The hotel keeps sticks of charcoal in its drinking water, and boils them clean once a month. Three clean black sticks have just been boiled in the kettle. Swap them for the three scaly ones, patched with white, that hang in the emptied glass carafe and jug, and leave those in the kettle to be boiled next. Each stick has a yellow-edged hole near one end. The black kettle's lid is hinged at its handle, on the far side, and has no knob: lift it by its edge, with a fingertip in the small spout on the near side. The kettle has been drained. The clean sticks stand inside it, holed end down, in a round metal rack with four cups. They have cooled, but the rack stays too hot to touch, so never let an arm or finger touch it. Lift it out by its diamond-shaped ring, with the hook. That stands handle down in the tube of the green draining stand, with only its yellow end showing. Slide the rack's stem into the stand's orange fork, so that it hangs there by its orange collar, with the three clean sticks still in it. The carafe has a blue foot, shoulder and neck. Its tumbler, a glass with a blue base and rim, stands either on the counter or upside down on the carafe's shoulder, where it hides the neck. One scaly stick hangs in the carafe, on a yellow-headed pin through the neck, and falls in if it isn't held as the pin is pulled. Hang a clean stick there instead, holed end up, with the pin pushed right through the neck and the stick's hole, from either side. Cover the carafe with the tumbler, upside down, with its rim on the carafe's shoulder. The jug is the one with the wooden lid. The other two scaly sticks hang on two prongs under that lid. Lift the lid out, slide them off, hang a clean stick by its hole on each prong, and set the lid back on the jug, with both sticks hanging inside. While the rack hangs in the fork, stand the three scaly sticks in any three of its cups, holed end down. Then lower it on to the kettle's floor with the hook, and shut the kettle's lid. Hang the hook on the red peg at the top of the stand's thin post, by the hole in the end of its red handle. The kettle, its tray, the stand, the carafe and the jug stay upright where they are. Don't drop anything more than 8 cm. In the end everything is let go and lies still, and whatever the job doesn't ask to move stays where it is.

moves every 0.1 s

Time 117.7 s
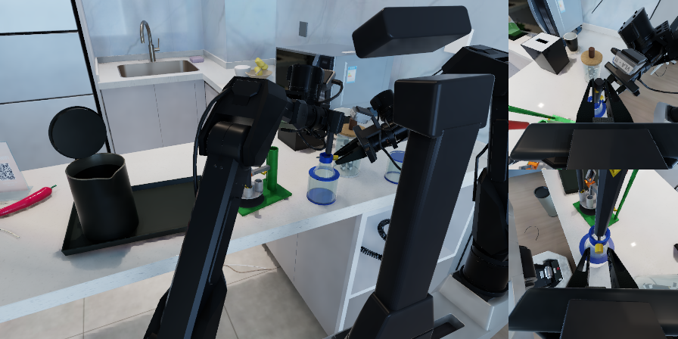C530 R553603448415553503502497600028 L550575449560532574578500437017

R500500500500500500472 L496498501
R500499500500500500472 L497498501
R500499501500500500486 L497497501
R500499501500500501488 L497497501
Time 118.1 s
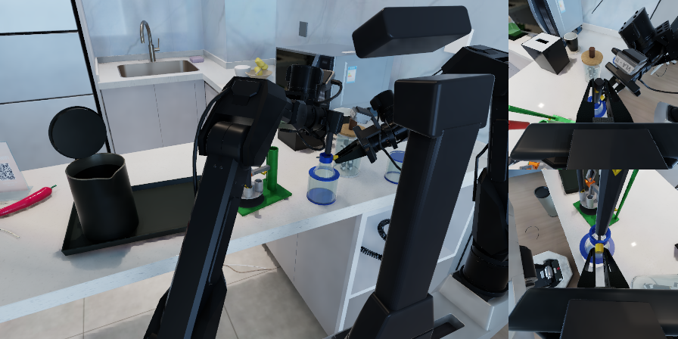C530 R553603448415553503502497600012 L549575449560532574578500437017

R500499500500500501488 L498497501
R500500500500500500488 L499497500
L499498500
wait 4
R502499501 L500500499
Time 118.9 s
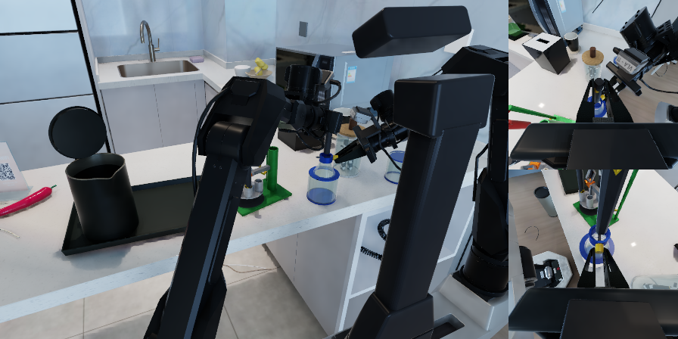C530 R553603448415553503502497600012 L549575449560532574578500437017

R504498501 L501500499500499501490
R508498501 L501501498
R512498501
R515499501 L501499498
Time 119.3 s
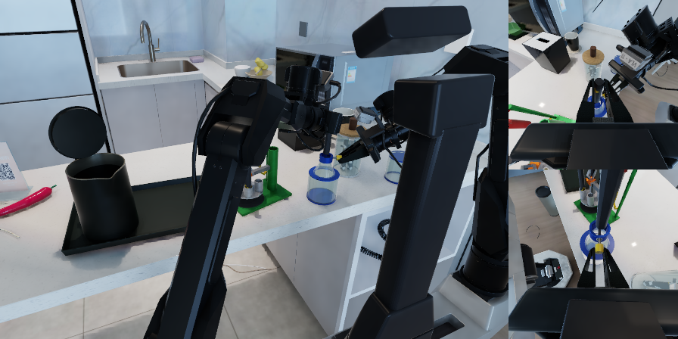C530 R556603448415553503501497600012 L549576449559532574578501437017

R515499500 L501499499
R515498500 L502499499
R515498500 L502498499
R511499500 L501499499
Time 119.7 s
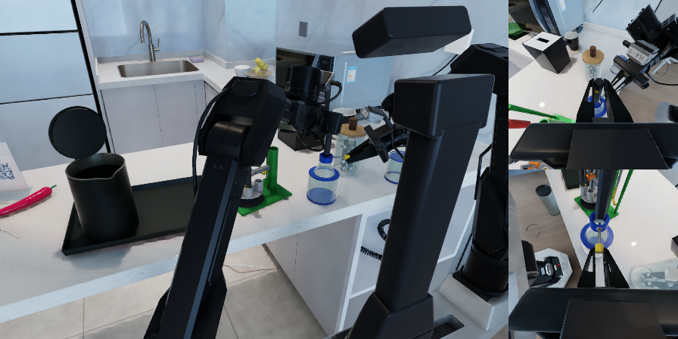C530 R562603448415553503501497600012 L549576449559532574578501437017

R508499500
R505499500 L500505500
R502498500 L500511500
R501498501 L499521500
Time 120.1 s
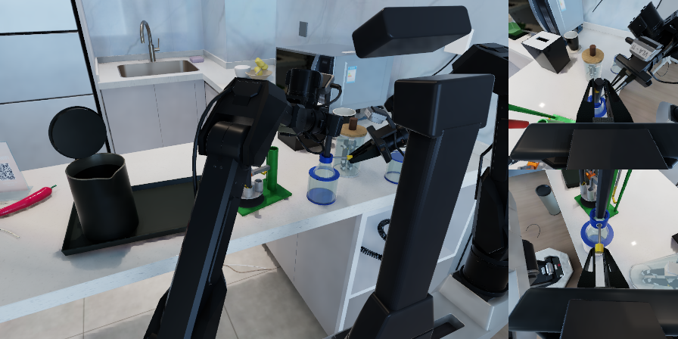C530 R563603448415553503502498600012 L549578449559532574578501437017

L499528500
L499531500
L499530501
L500534502
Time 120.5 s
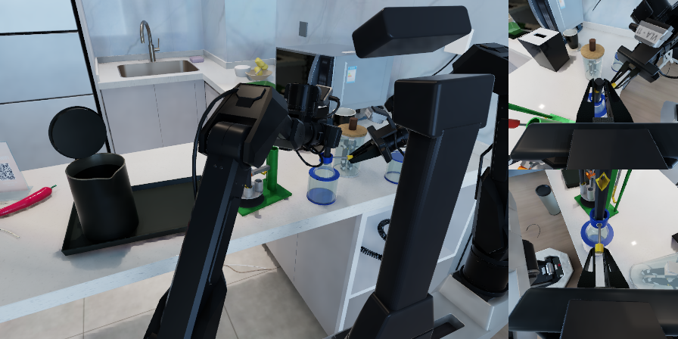C530 R563603448415553503502498600012 L549584448559529575578502437017

L500538502497500501490
L499538502497500501490
L499535502497500501490
L499525502
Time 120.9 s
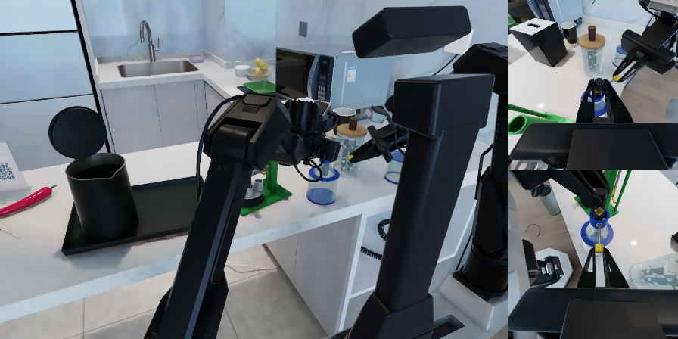C530 R563603448415553503502498600012 L549593448559530575578501437017

L498517502
L498511502
L498510502
L498510502
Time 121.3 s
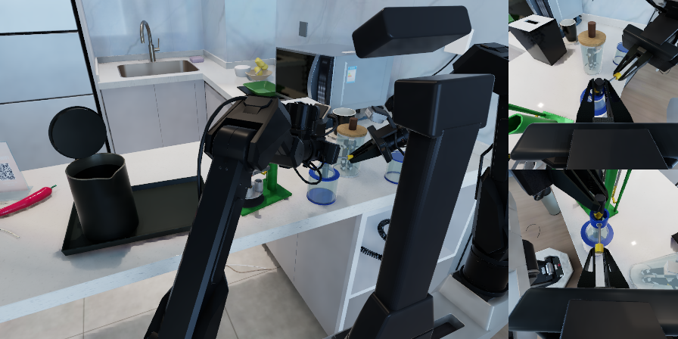C530 R563603448415553503502498600012 L549594448559531574578501437017

L498509502
L498509502
L499506501
L500503501
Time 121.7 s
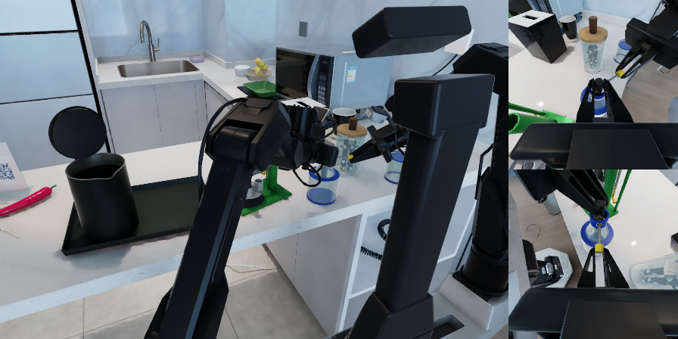C530 R563603448415553503502498600012 L549596449559532574578501438017

hold
hold
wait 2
R497501499
R494502499
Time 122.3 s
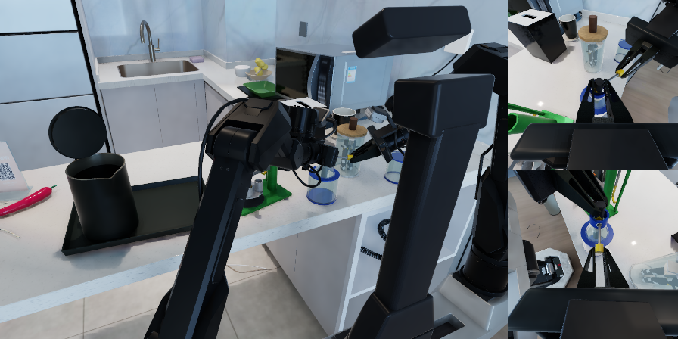C530 R563603448415553503502498600012 L549597449559532574578501438017

R492503499
R493502498
R493502499
R492502499
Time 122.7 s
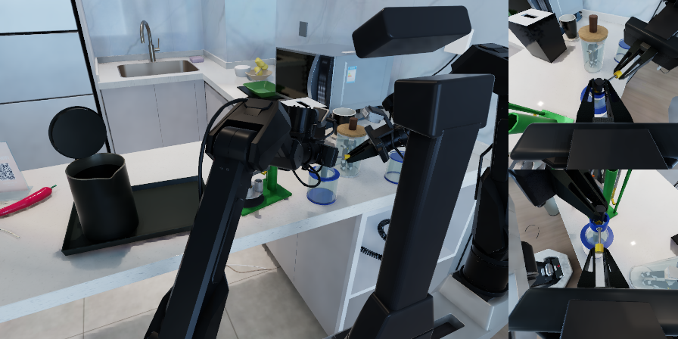C530 R561603448415553504503497600012 L549597449559533574578501438017

R492501499
R491501499
R491501500
R491501500
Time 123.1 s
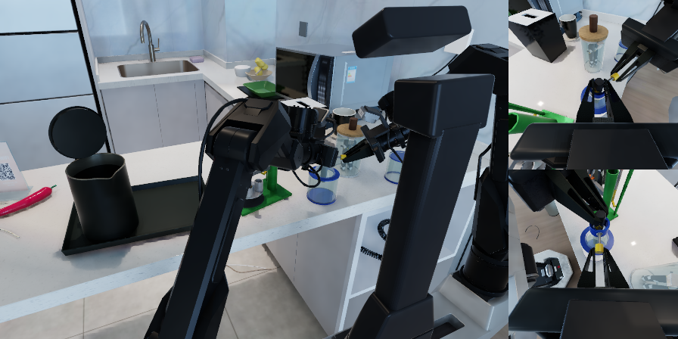C530 R558603448415553504503498600012 L549597449559533574578501438017

R491502500
R491501499
R492501499
R491501499
